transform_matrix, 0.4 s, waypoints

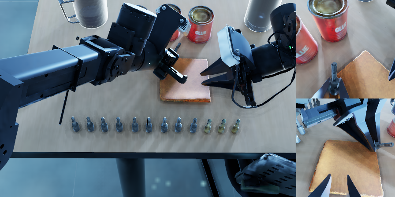R 454 -115 29, -5 88 -46, 100 6 0, 20. L 505 -38 28, 54 -51 -67, -69 -72 0, 12. Camera -6 -11 698, 52 2 -86, 3 -100 0
right matrix: -0.025 0.998 -0.051 0.454 0.463 0.056 0.885 -0.115 0.886 -0.002 -0.463 0.029; gripper: 0.020
left matrix: 0.483 -0.692 0.537 0.505 -0.464 -0.722 -0.513 -0.038 0.743 -0.001 -0.670 0.028; gripper: 0.012

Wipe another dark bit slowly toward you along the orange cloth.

left matrix: 0.466 -0.691 0.552 0.510 -0.448 -0.722 -0.527 -0.041 0.763 -0.002 -0.647 0.037; gripper: 0.000
